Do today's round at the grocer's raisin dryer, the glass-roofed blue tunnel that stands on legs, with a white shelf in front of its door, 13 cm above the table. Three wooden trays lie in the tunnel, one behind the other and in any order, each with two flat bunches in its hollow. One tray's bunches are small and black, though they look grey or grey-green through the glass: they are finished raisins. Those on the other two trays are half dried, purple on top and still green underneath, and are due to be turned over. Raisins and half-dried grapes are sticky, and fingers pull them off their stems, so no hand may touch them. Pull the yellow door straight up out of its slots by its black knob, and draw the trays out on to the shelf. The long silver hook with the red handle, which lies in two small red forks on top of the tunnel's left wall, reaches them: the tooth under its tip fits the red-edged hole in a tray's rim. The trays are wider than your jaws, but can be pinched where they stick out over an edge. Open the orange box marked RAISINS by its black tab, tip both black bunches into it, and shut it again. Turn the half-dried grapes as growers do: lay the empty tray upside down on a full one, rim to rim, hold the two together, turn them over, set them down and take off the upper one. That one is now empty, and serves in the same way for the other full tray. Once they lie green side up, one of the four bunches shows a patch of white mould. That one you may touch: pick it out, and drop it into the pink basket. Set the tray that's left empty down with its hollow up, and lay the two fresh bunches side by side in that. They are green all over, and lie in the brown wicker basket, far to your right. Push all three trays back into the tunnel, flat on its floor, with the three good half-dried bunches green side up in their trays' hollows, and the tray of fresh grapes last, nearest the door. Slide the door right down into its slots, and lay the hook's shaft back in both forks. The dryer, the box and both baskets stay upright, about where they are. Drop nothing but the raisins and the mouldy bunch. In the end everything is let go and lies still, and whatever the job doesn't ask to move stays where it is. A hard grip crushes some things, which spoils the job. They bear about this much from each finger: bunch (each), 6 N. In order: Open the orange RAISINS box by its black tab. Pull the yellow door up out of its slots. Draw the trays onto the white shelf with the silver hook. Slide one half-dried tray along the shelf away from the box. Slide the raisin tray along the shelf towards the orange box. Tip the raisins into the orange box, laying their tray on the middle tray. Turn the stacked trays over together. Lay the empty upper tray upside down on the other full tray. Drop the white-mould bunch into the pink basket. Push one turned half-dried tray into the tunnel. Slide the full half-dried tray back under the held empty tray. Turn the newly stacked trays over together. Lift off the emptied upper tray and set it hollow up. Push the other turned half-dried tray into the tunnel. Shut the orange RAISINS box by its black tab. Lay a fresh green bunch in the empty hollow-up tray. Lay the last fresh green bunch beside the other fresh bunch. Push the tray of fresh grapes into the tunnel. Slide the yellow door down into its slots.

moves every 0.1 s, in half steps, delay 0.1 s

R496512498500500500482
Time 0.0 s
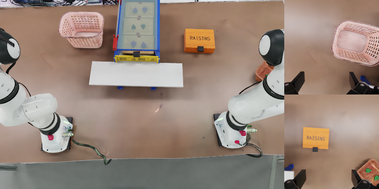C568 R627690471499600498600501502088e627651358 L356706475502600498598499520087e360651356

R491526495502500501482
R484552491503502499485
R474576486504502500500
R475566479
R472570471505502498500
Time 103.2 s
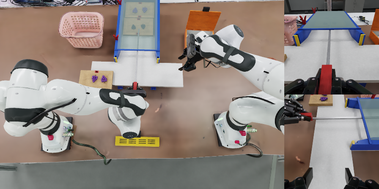C568 R546753400443582502503500600066e628653297 L484773379504544590600500495021e402655318

R424504493499502486500 L488506498495498502490
R405506494499502481500 L488504498
R398510499500502479500 L490504497
R401512505500502479500 L491504495
R399514509502504480500 L492506493
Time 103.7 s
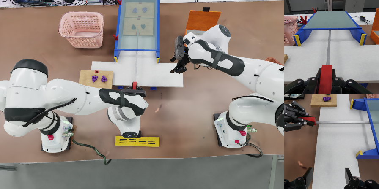C568 R533753396449586500502501600066e624652300 L484773380504544590600501495021e402655318

R398512511502504480500 L490510492
R395512509502502480500 L490512492
R391510507501502482500 L493514492
R387508507501502482500 L496516491494498499490
R384506507500502484500 L496516491495498497490
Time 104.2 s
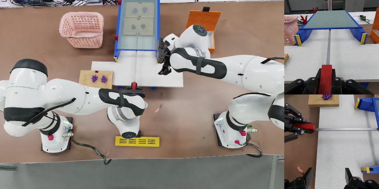C568 R517755394461592500502501600066e616649311 L483774379504544590600502495021e402655318

R381504506500502487500 L499516490495498497490
R377502504500502488500 L500518491495498497490
R375502503500502488500 L503518490495498497490
R373500499499500490500 L503520490495496497490
R368500496495500493500 L503522490495496497490
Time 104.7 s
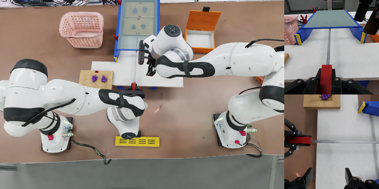C568 R501756393475597503503497600066e609648329 L483774379504544590600502495021e402655318

R366500491490500492500 L503522490495496497490
R368506487489502492500 L502522492495498497490
R369516485488502489500 L502524492
R372524485492502486500 L501524494
R375536487493500483500 L500526491
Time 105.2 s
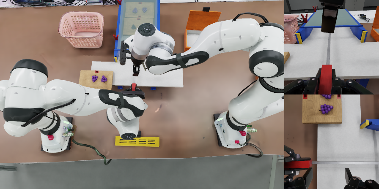C568 R482756393483598502503498600066e603655356 L482775378504545589600502495021e402655318

R377546488496500482500 L500528491495498497490
R384552491498500483500 L501528489495498497490
R389564494498500483500 L504528489496496495490
R395572495498500483500 L507530488496496495490
R411568497499502486500 L508530481496496495490
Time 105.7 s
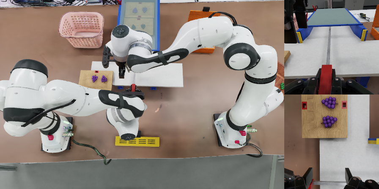C568 R466761391494600499503501600066e586668369 L482775377504545589600502495021e402655318

R424562497501502489500 L508530477496496495490
R445546497504502493500 L508528464496496495490
R461530497505500496500 L508526452496496495490
R472520496 L507522433496498495490
R480514496505500498500 L507520417497496496490
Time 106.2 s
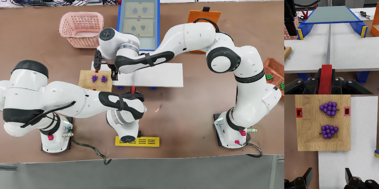C568 R457768392499600497504503600066e575680371 L482777373504547588600503495021e402655317

R482514495505500498500 L504518400498496495490
R484516491506498497500 L504516393500496496490
R487518491505500498500 L505514403500496496490
R489514492 L504514404500496496490
R495508497 L506514405500496496490
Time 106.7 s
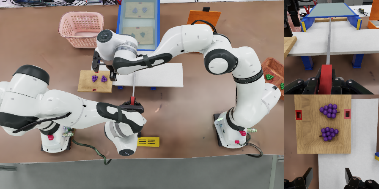C568 R455769391500600499503501600066e573681370 L481777357504548587600502494021e401655313

R498502504 L506514410502494496490
R501498507 L506516405503494495490
R500498504 L506516401503494495490
L506518405503494495490
L506518401502494496490
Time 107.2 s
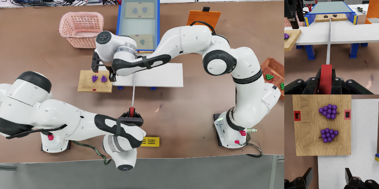C568 R455770391500600500504500600066e572682370 L480777340504549587600502494021e401656308

L504518400502494496490
L504518404502494496490
L506518401502494496490
L505520398502494496490
L505520403503494495490
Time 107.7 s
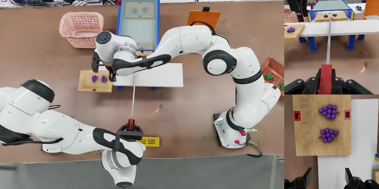C568 R455770391500600500504500600066e572682370 L479777324504549587600502494021e401658302

L504520400503494495490
L505522395502494496490
R504500497 L504522400502494496490
R504500497 L504522397502494496490
R504500497 L505524395502494496490
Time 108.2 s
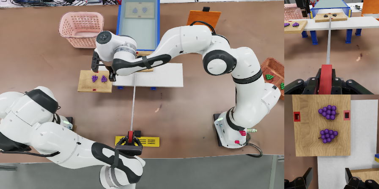C568 R454770392500600500504500600066e572682370 L479776307504549587600502494021e403662296

R504498497 L504524400502494496490
R502498496 L504526397502494496490
R501498498 L503526394502494496490
R501498498 L502526401502494496490
L503528399502494496490
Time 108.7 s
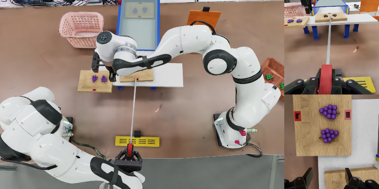C568 R455770391500600499504501600066e572682370 L478776291505550587600503493021e404667289

L503528399502494496490
L502528412502494496490
L504530425502494496490
L504530450502494496490
L504530468502494496490e507538463
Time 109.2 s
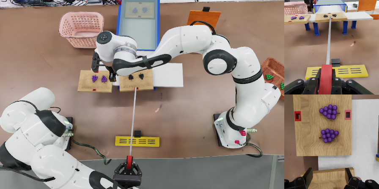C568 R455770391500600499504501600066e572682370 L478776277505550587600502493021e405672283

L503528481502494496490e506532469
L503526486502494496490
L501518489502494496490
L501510494502494496490
L500494500
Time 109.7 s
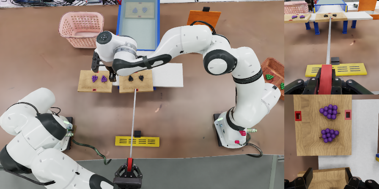C568 R455770391500600500504500600066e572682370 L478776275504550587600502494021e406674281

L500476504
L500462509
L498450512
L495452513
L496458511
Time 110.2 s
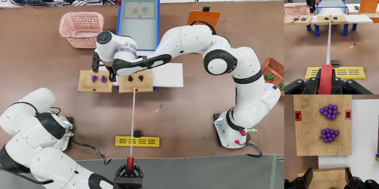C568 R455770391500600500504500600066e572682370 L479771275503549587600500496021e405673281

L495476509
L493490508
L493500496
L491502484
L492502468
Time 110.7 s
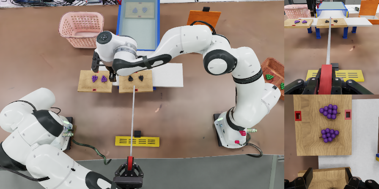C568 R455770391500600499504501600066e572682370 L479767275503549587600500496021e404671283

L494500460
L499500456
L503504461
L506508464
L507512470
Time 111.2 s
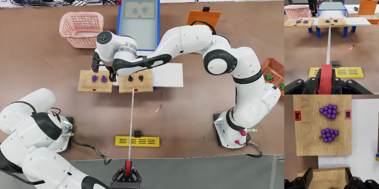C568 R455770391500600499504501600066e572682370 L477765270504549587600500495021e402671281

L506512472
L506512472
L505512471
L504512475
L506512481
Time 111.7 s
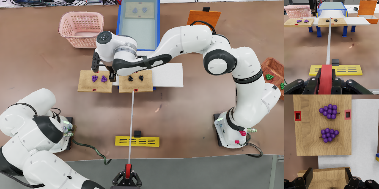C568 R455770391500600499504501600066e572682370 L477765266504549587600500496021e403673279

L505512487
L506512489
L505512491
L505512491
L504512493
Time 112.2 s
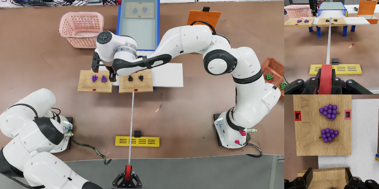C568 R455770391500600499504501600066e572682370 L478765265504549587600500496021e403675278

L503510495
L502506496
hold
hold
L499496502
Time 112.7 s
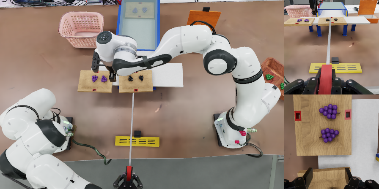C568 R455770391500600500504501600066e572682370 L478767264503548587600500496021e404677276

L499496502
L498498504
L498498504
L498498504
L498498504
L498498504
R499508497 L501502503
R497518494 L504506502
R497540489 L506514501
R495558484 L511522501502502501490
R496568486 L513526500
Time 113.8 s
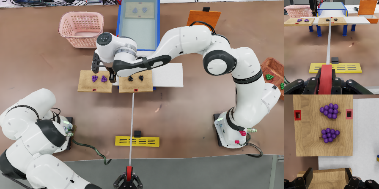C568 R455772391500600500503500600066e572682370 L478767264503549587600500496021e404677276

R494572490 L516528500
R494562494 L517524498
R493552496 L518520496
R490534497 L519514494
R490522497 L519512494
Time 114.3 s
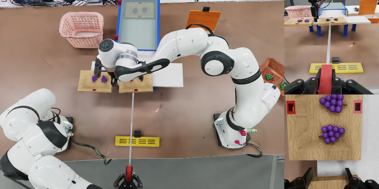C568 R455782390500600500502500600066e571684370 L478769265502547588600502496021e405678276

R490514497 L519512494
R491510495 L516512495
R491510495 L513510498
R491510495 L510506499
R500510496 L505502498
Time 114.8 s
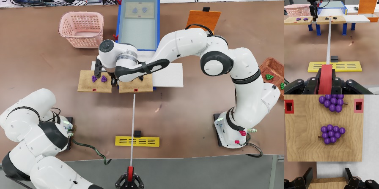C568 R455783389500600499503501600066e571684370 L480770264503548588600501496021e406679275

R510508499 L504498500
R524504502 L502496501
R537500504 L500496500
R552494505
R564488503
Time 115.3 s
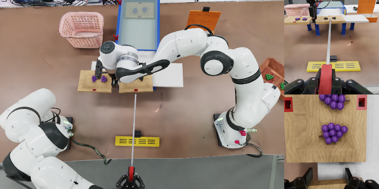C568 R456785389499600499504501600066e571684371 L481771264503548588600501496021e406680275

R580488500
R589488496
R595486493
R599488490
R599486490e571434491
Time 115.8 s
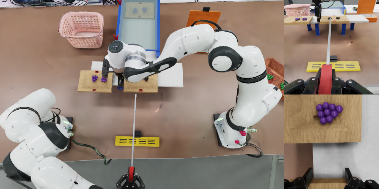C568 R466785390499600500504500600066e578677371 L481771264503548588600501496021e406680275

R600488488e570438488
R600488488
R597488489
R594486490
R595486488
